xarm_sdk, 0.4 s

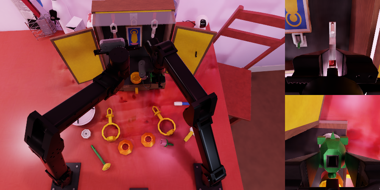R 456 -89 108, 18 0 -98, -98 -7 -18, 44. L 508 94 322, 98 19 -2, -19 98 2, 12. Camera -5 -4 861, 43 -2 -90, 0 -100 2
right.set_servo_cartesian([455.8, -89.1, 108.2, -169.7, -0.6, -86.0])
right.set_gripper_position(427)
left.set_servo_cartesian([507.8, 93.9, 322.0, 131.3, 88.6, 142.4])
left.set_gripper_position(114)

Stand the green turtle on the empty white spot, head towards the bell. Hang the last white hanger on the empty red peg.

right.set_servo_cartesian([455.8, -89.2, 108.7, -169.7, -0.6, -86.0])
right.set_gripper_position(0)
left.set_servo_cartesian([515.6, 96.7, 330.3, -16.8, 88.4, -5.0])
left.set_gripper_position(0)
